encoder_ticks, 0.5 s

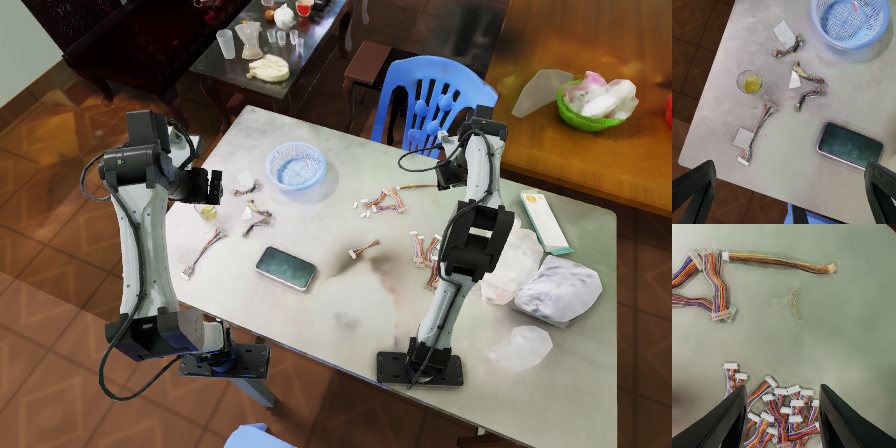R joints -12 117 113 -74 -5 -28, 435 -308 161, 23 5 -97, 28 -96 2, 48. L joints 13 76 98 -84 7 12, 274 274 311, 49 0 -87, -1 -100 0, 98. Camera -187 -35 956, 52 2 -85, 5 -100 1
1907,3383,3336,1211,1986,1732,48,2196,2915,3166,1098,2125,2184,98

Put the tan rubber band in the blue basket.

1922,3602,3581,1150,1997,1656,34,2196,2915,3166,1098,2125,2184,98
